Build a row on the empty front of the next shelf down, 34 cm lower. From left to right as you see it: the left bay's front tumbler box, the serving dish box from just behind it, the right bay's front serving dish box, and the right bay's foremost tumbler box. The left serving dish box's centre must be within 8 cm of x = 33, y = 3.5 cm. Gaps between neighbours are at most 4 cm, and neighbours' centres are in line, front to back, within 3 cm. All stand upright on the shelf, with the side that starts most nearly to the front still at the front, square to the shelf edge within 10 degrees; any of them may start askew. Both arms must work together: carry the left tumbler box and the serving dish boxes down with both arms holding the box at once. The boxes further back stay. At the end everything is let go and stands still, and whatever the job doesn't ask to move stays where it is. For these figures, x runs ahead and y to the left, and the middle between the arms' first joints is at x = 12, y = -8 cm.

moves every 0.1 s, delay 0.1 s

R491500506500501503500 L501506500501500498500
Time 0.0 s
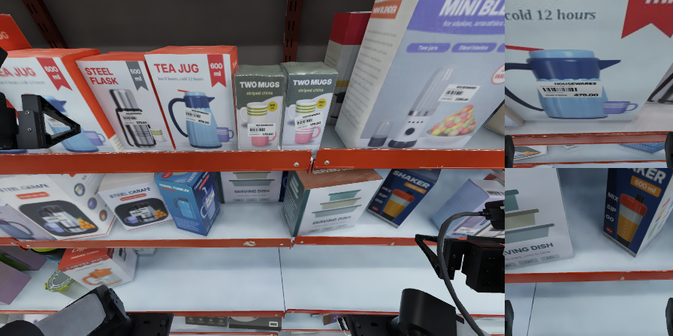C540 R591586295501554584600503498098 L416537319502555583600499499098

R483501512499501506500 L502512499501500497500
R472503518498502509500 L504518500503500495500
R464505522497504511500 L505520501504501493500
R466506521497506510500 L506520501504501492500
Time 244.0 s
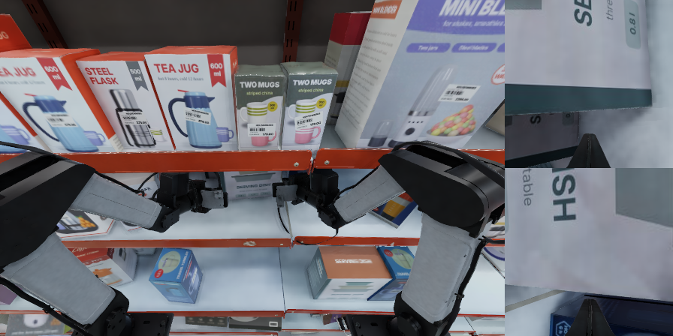C540 R529620375455531584497406533000 L468623366544546577505584446000

R502507506499497499500 L502497516502501501500
R502508505499497499500 L502497516
R502508504499498498500 L503498513
R502506502 L504498510
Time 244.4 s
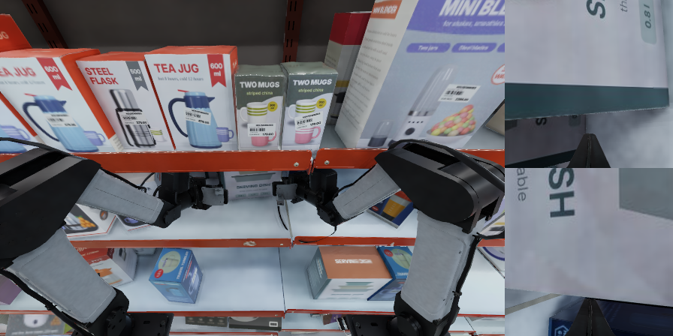C540 R529621377454531583497406534000 L467622369544546577504585448000

R502505501 L504500507
R502505500 L503500506
R503505500 L503500506
R503505500 L503500506
R503505500 L503500507
R503505500 L503500506
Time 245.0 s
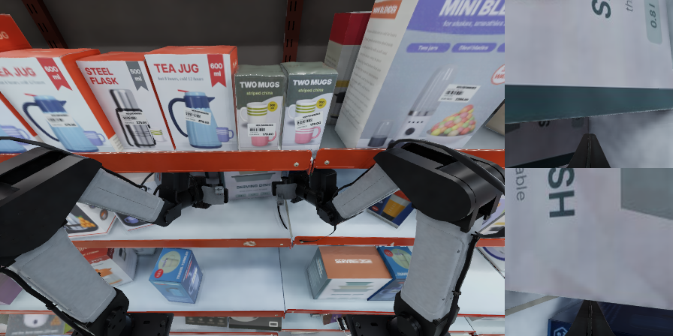C540 R528621377454531583497406534000 L468622370544545577504585448000

R503506500 L502500505
R502505500 L502501504
R501504500 L502500504
R501503500 L502500504
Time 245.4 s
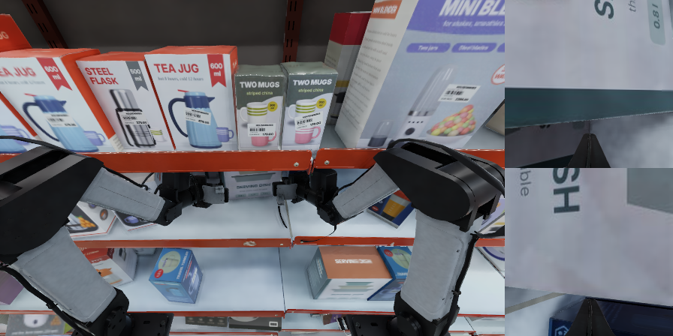C540 R529621377453532583496406534000 L468622371544545577504585448000

R501503500 L502500504
R501503500 L502500504
R501503500 L502500504
R501503500 L502500504
R501503500 L502500504
R501502500 L501500503
hold
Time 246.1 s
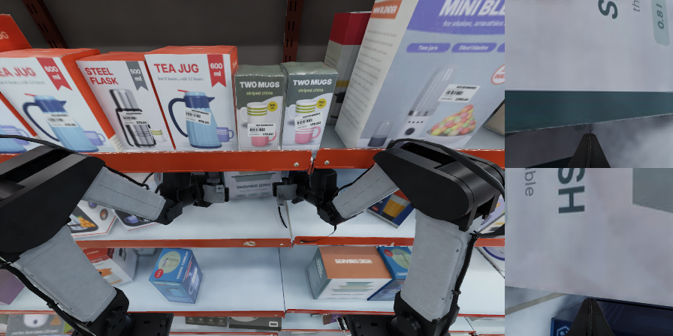C540 R529622377453532582495406534000 L468622371545545578504586448000

hold
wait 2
R488501500499499501500 L511501502500502499500
R475501500 L522501503500505497500
R467497491499492503500 L530496495500510495500
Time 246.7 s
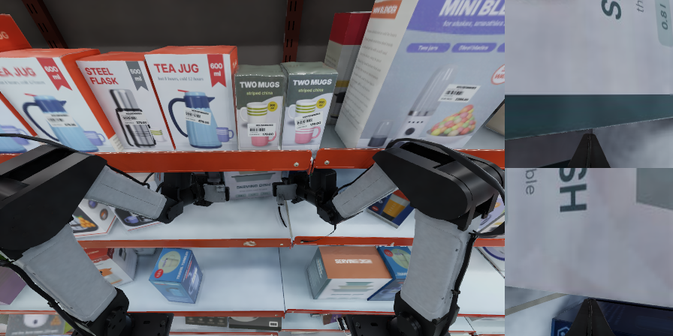C540 R528622377453533582495406535000 L469622372545545577504585448000

R462493480500487505500 L535489485500515493500
R462491477500484506500 L535487482500516492500
R460492467500482507500 L537488472499518491500
R458491457501479509500 L540490462497520491500
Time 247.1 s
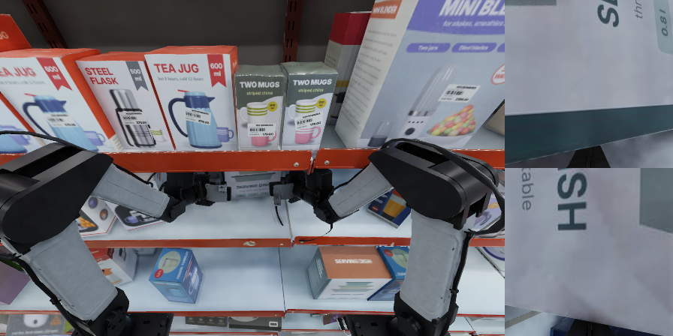C540 R527623378454533582495406534000 L470623373546545577503585448000

R460492446500477509500 L539490452496520491500
R462491438498475509500 L538491445496520491500
R464491430496473508500 L537490442497520491500
R464490426495471508500 L535490442497519491500
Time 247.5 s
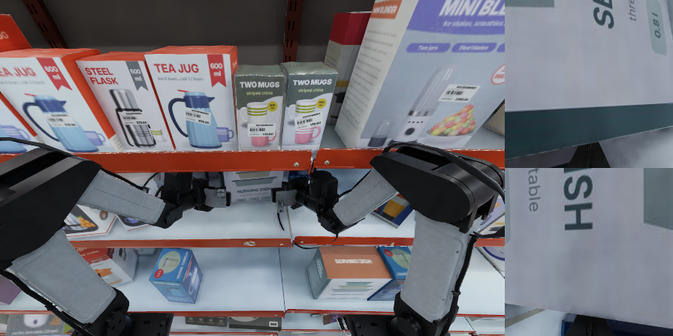C540 R527623370451531581496406533000 L471623366548547574502584445000

R462489438497473508500 L533490452498518491500
R464488438497474508500 L532489453498518491500
R466489434496474508500 L531489450498518491500
R466488438496474508500 L531489453498517491500
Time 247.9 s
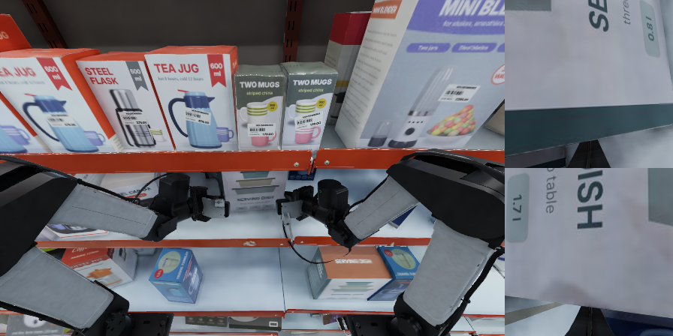C540 R528624359446534577494407537000 L471624356551549571501582443000

R467487438496475508500 L530489452498517490500
R469486435497475508500 L529489449498518490500
R471486431497475508500 L528489445499518490500
R472485434498476508500 L529489447499518490500
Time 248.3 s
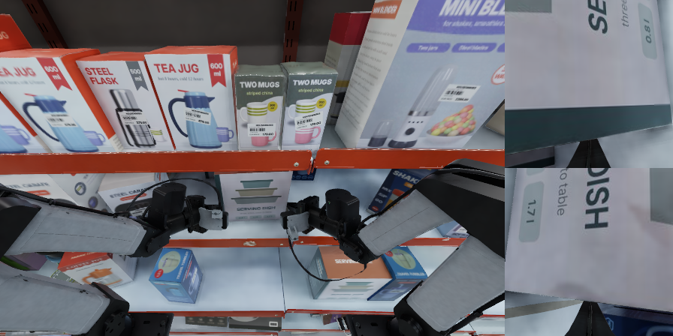C540 R529624346441537572492409540000 L472624346554549569500581442000

R473484443498477508500 L528488452499518490500
R474483450499478508500 L528487456500518489500
R480484468500483507500 L520489470501513491500
R485485480500488506500 L512491482501508494500
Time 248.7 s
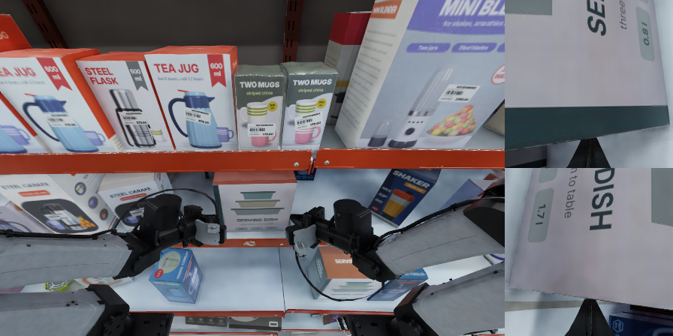C540 R529625336438540567489410543000 L473624337557548566499581442000

R488486489501491505500 L507493490501505495500
R490486493502493505500 L506493493501504496500
R493488494502494504500 L502495493502503497500
R497489494502495503500 L499495494502502497500
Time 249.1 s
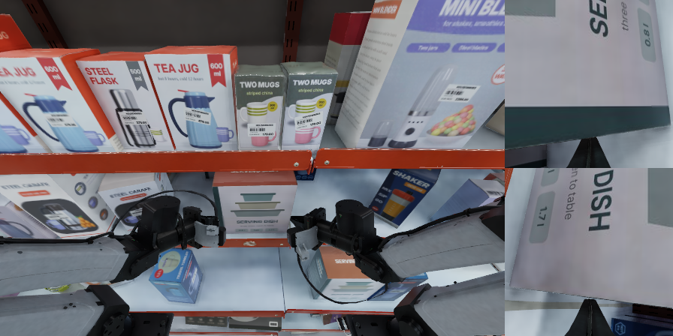C540 R529624334436540565488411544000 L473623336558548566499582442000

R499490495502496503500 L497496494502501497500
R501491496502498502500 L496499494
R503494496 L493502494501500499500
R506496497501500501500 L490504494501499500500
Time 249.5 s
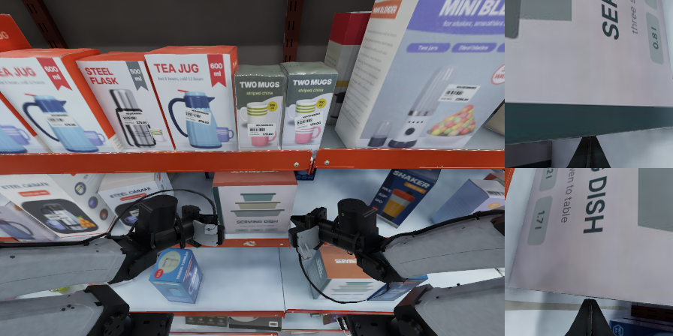C540 R529623334434539564488410543000 L472621336559546567500582443000

R507499497 L491504494
R505499495 L494504494
R503500494 L496505494
R502500494 L496505494
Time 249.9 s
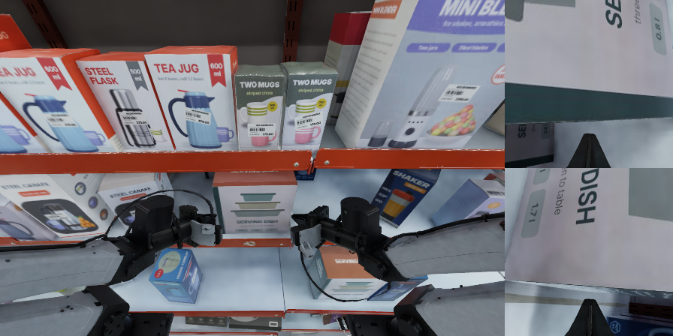C540 R531622335434539565489410543000 L471621336558545568501583444000

R502501494 L496505494
R502501495 L497505493
R502501495 L497505493
R502501495 L497505493
R502501494 L497505493
R502501495 L497505493
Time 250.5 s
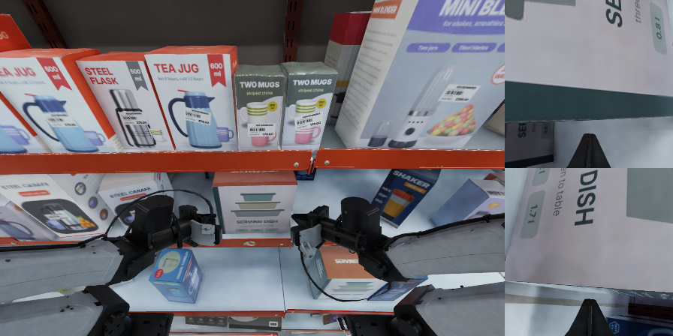C540 R530622334434538565489410542000 L471621336558545568501583444000

R502502495 L497505493
R502502495 L498504495
R502502495 L499502496
R502502496 L499502496
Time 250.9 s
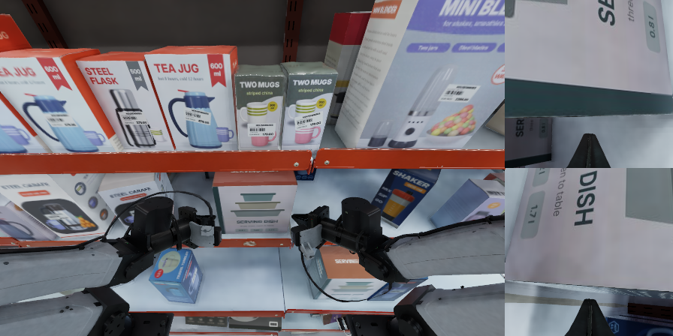C540 R531621334434538565489410542000 L470622336558545568501583444000

R502502496 L499502496
R502502496 L499502497
R501502496 L499502496
R502502496 L499502497
R502502496 L499501498
R502502496 L499501498
R502502496 L499501498
R501502496 L499501498
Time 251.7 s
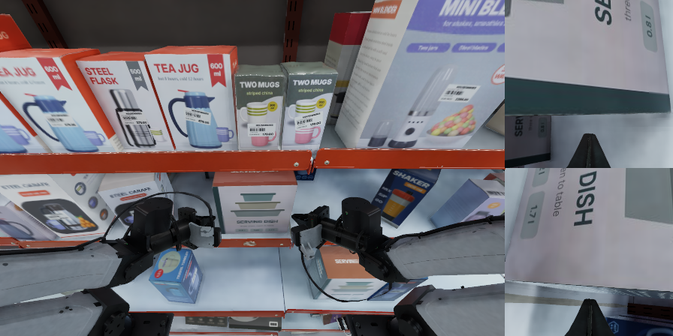C540 R531621334434538565489410542000 L470622335558545567501583444000

R501502496 L499501498
R501501498 L499501498
L499501498
hold
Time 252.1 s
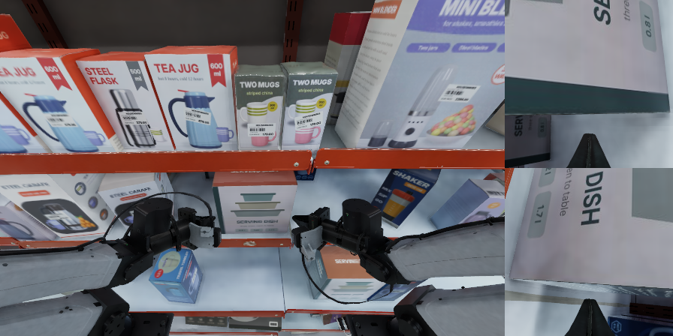C540 R531622333434539564489410543000 L470622335558545567501583444000

hold
hold
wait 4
R501493506502502502500 L501493505503501499500
R502486511504504505500 L502486511506502497500
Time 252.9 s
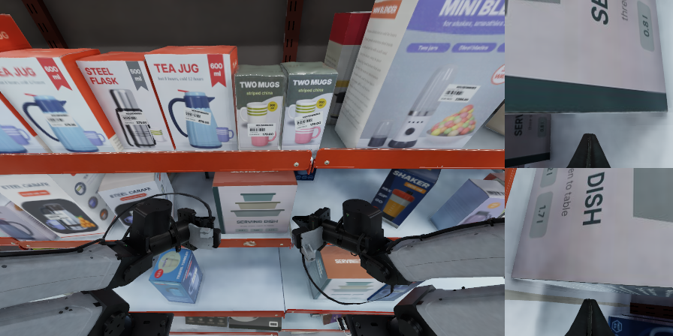C540 R531622333434538565489410543000 L470622335559544568501583445000

R503480516506505508500 L502481516509503495500
R504478519506507510500 L502479517510504493500
R502479518505507511500 L503478516511505492500
R500479517504507512500 L504477514512506491500
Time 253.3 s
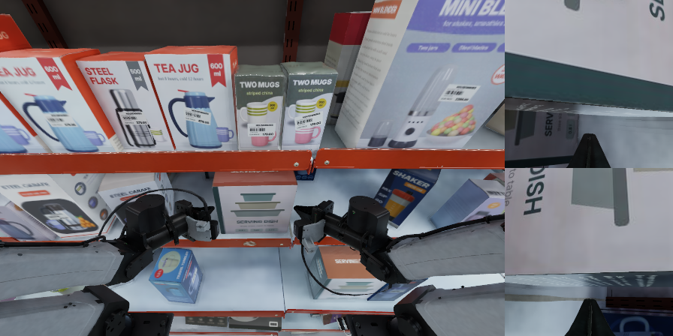C540 R532614338434525571498405532000 L469614340562530572507590456000

R500477518505507513500 L504478511511507491500
R500476519506508515500 L503480509511507491500
R501477519505508515500 L503481507510507491500
R501479519504508514500 L504484505508507491500
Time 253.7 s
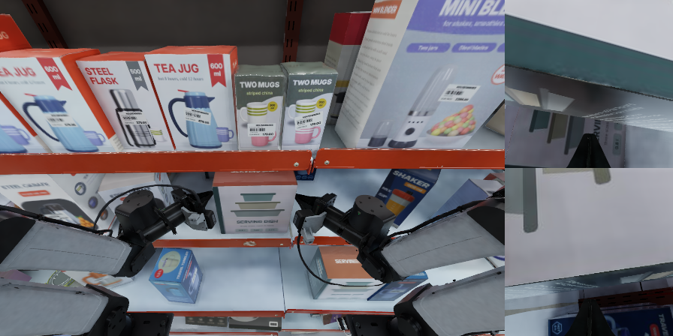C540 R531605341435507575513403520000 L470603345568508573516596475000

R501482517503507512500 L504489503504505492500
R500486515502506510500 L504493502502504493500
R500493511499505507500 L502498503499502495500
R499497509498504504500 L501503504497501497500
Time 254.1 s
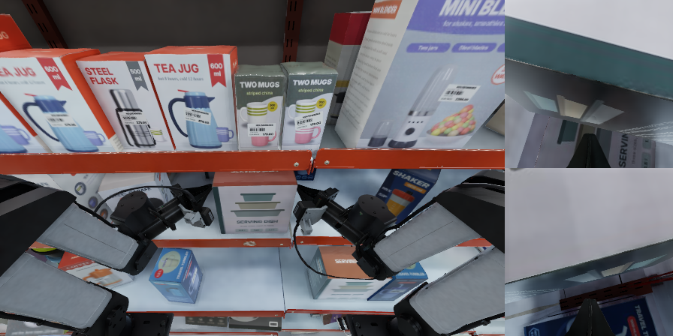C540 R532599345438495579524404513000 L471598345572494569522596485000

R498498507498503503500 L500503504496500498500
R498497507499502503500 L500503504497500498500
R498497506499502503500 L500502504497500499500
R497498506499502503500 L500503504497499499500
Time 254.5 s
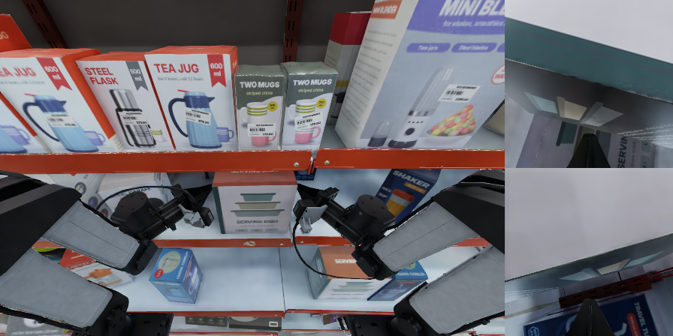C540 R532599345440495579525404513000 L471598345573494568523596484000

R497498506499502503500 L500502505497499499500
R497498506499501503500 L499502505
R498498506499501502500 L499501505
R498498506499501502500 L500502505
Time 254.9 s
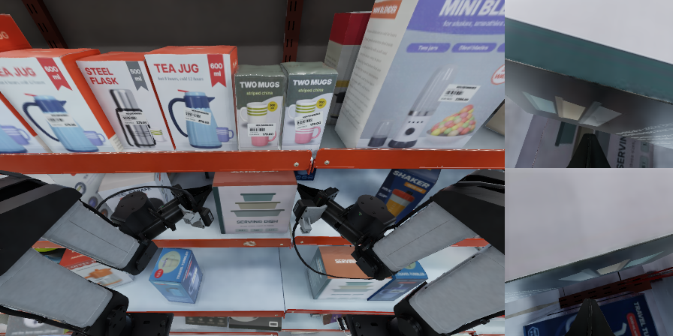C540 R532599345440495580525404513000 L471598345573494568523596484000

R497498506 L499501505
R498498506 L499501505
R498498506499501502500 L500501505
R492496507496501502500 L505499506495497498500
R486495509493501501500 L510497508492495497500
R475486499496493502500 L519489501495501496500
R467477490500487505500 L525482496499507495500
R465476484503483506500 L527479491502512495500
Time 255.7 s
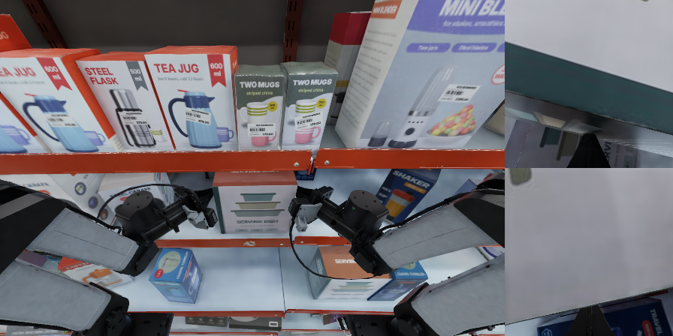C540 R530601346439503579522405521000 L473600344572501569522595476000

R459471478506477506500 L533475485505518495500
R459457478508477509500 L533462485507517492500
R460443478509478511500 L533448486509516489500
R460429477511478514500 L532435485510516486500
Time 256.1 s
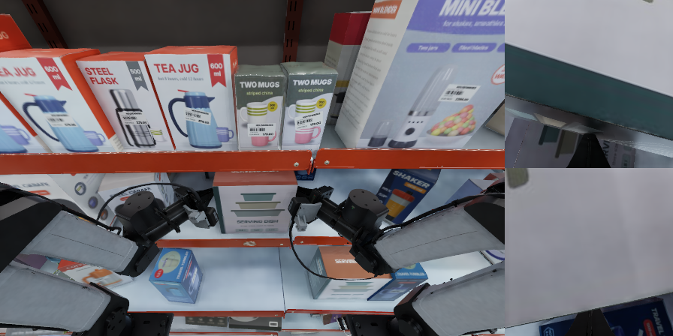C540 R530601346439505579522405522000 L473600344571500571524594475000

R461417476514478516500 L531426485512515485500
R461421473514477512500 L531432483510514487500
R461430469512475508500 L532442481507514490500
R461447469510475505500 L531459480506515494500
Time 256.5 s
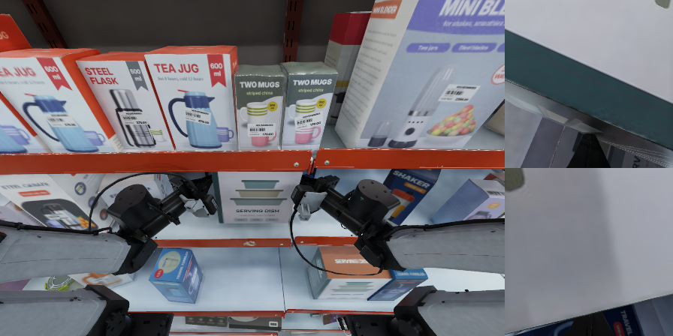C540 R530589346440498580528406518000 L474587344568490573534592481000

R461455469510475505500 L531466480507516496500
R460461468510475504500 L531470478507517498500
R460465467509474503500 L531473477507518499500
R463465456509473501500 L531472467507518500500
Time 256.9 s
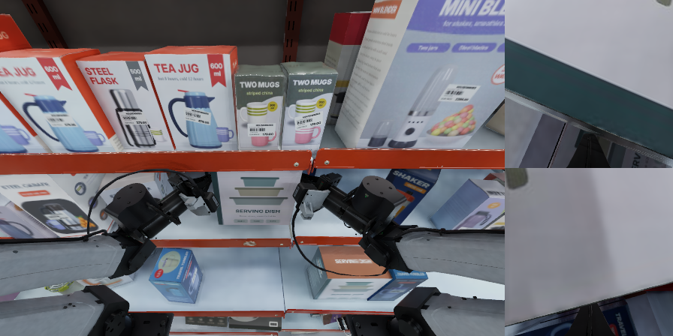C540 R530587344439498579527406519000 L474585344566490575535592481000

R465467447509472499500 L531473458507519501500
R468466437510471499500 L530472448508520501500
R471471432509470499500 L529474441509522501500
R474475429508470498500 L528476436508524502500
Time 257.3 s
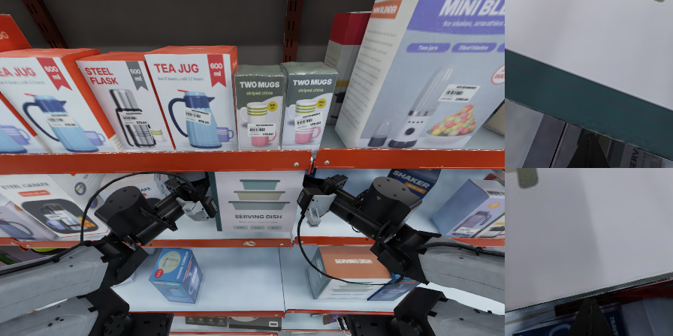C540 R530584337435501576522404519000 L474584338565493575532592480000

R477477428507470498500 L527472433508526501500
R479477428507470498500 L525468432509527501500
R483478429507471497500 L523468431509527501500
R487483431506472495500 L522469430509529503500
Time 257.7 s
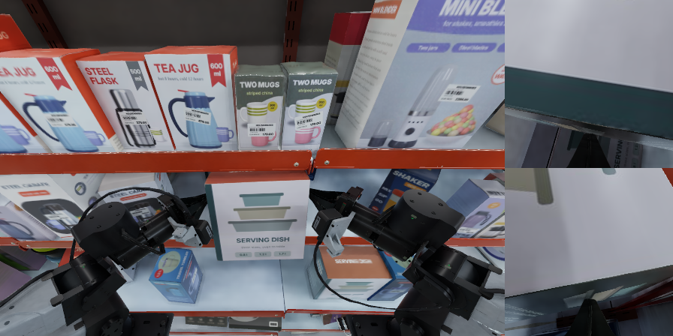C540 R531581321427503568514403520000 L475586323572501570523594475000

R489483430506472494500 L518467431509528503500
R487476440507473496500 L517465444509525504500
R485470451508475498500 L516464455509523502500
R485472459508477498500 L516467462507521503500
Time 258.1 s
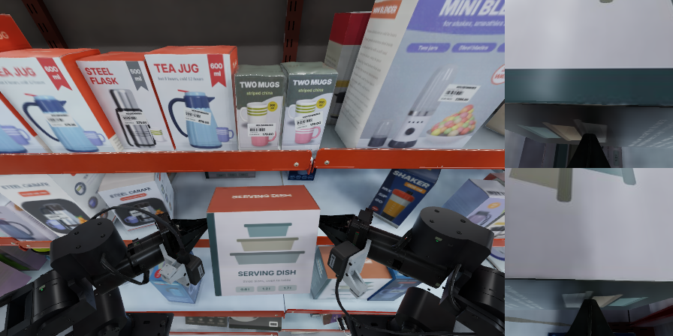C540 R532587308422517560498403525000 L477590309580512558506596472000

R486480459506477496500 L516473461506522504500
R485492464505478494500 L518479463505522504500
R484499469504479494500 L518484467505522504500
R483505472503479493500 L519489469504522504500
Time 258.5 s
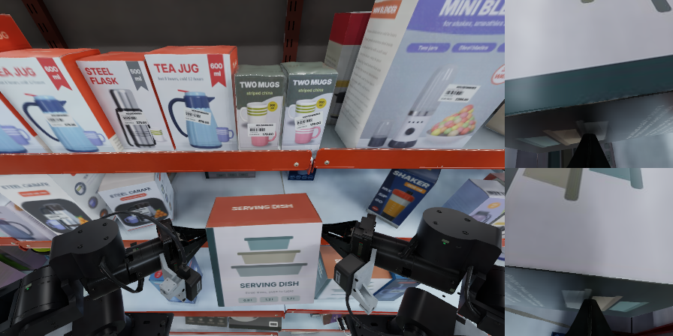C540 R533590303421527555485404524000 L477594305581525553489596472000

R482511473502478492500 L520492469504523504500
R479521476502477488500 L523498472505524507500
R476531478502476484500 L525507475505525510500
R474532477501475485500 L527508477504524510500
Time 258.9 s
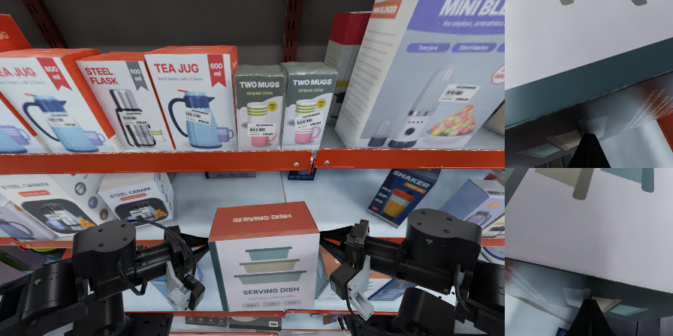C540 R533598303424538553469408522000 L477603304578539550471592474000

R472526475500474489500 L529504477503525506500
R470514473499473495500 L530497478503524501500
R468505475500474499500 L531493479503523499500
R463509478500473499500 L534501482503524501500
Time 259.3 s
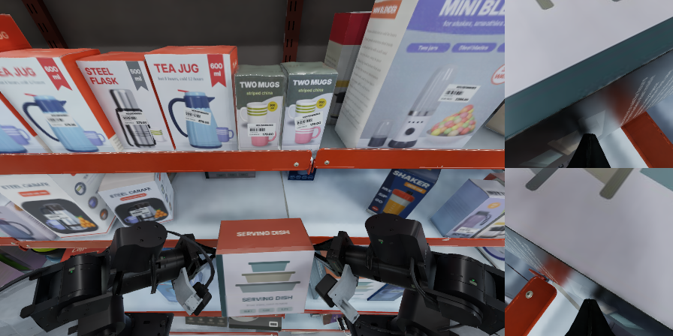C540 R534616304435560548444421523000 L478616304569556545448582477000

R459516481500472497500 L538512485503525504500
R455522482499472497500 L543519486502526504500
R450520483499472499500 L546519487501526503500
R447516487500475503500 L550513491502524498500
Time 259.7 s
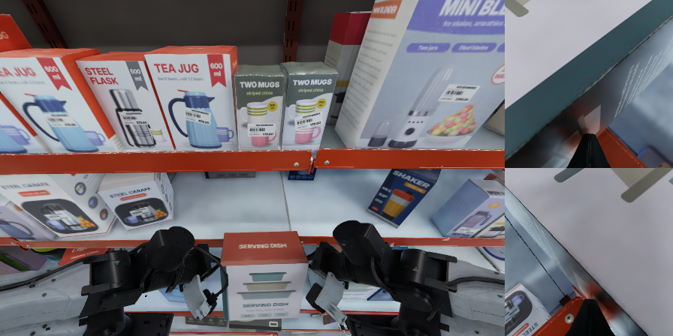C540 R534634304449576540424438520000 L477635305556572540428567481000

R446512494502479506500 L555508495503523494500
R445508503503485510500 L558506499503521490500
R442505510502489514500 L560505503503519488500
R439498516502491520500 L562500507501516482500
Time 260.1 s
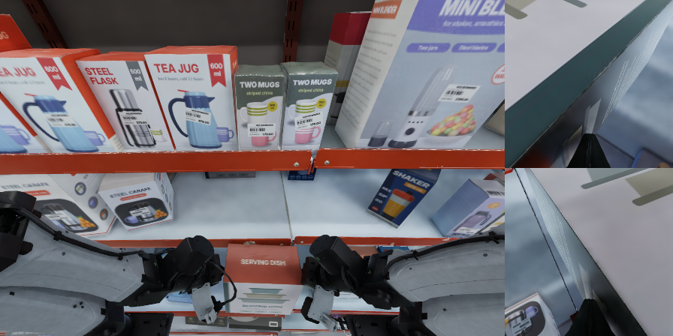C540 R534652304460585535413453515000 L478651307547580537416554489000

R435492520501492526500 L563496513500513478500
R438483532502495531500 L562487523500510473500
R439477541502497534500 L561481532500508471500
R442479543504497533500 L560482535501506472500
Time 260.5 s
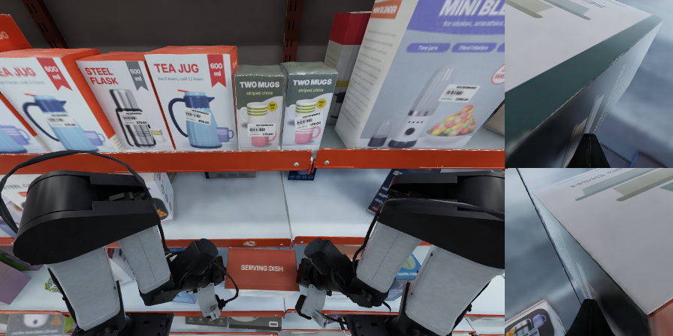C540 R534662309460584537415451520000 L477661312546580539417554488000

R444483543507496531500 L558486538504504473500
R442491534508493526500 L560492529506507477500
R440497525508490521500 L562498520506510480500
R440506511505487515500 L563503512506513484500
